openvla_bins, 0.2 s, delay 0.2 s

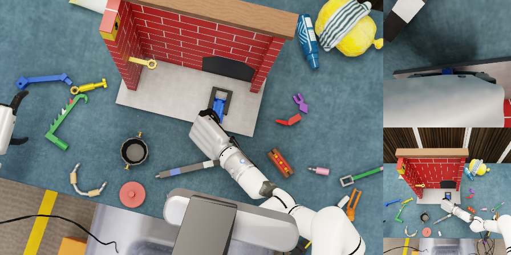R 59 -4 1360, 26 -25 93, -88 -45 13, 16, tips -13 82 126, -11 122 133, -17 90 80, -35 89 75, -54 94 72. L -393 -30 1208, 51 -23 83, 10 -94 -32, 102, tips 20 37 128, 20 154 137, 24 86 78, 40 87 71, 58 93 65. Camera 1360, 0 -18 -98

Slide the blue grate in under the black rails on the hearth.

129 128 128 128 126 128 0 128 128 128 128 128 128 128 128 128 128 128 128 128 128 128 128 128 128 128 128 128 255 128 128 128 128 128 128 128 128 128 128 128 128 128 128 128
